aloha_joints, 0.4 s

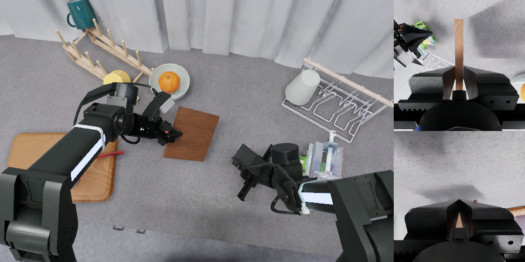R joints 8 112 34 25 -29 -35, 336 -122 80, 42 56 -71, -79 61 1, 0. L joints -9 120 83 -32 45 16, 413 46 160, 7 -73 -67, 60 57 -56, 11. Camera 141 -2 886, 36 -1 -93, -4 -100 -1
[-0.160, 2.097, 1.452, -0.563, 0.778, 0.288, 0.12, 0.145, 1.953, 0.586, 0.438, -0.513, -0.603, 0.00]

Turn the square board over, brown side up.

[-0.167, 2.233, 1.373, -0.267, 0.896, -0.395, 0.00, 0.141, 1.948, 0.581, 0.460, -0.514, -0.598, 0.00]
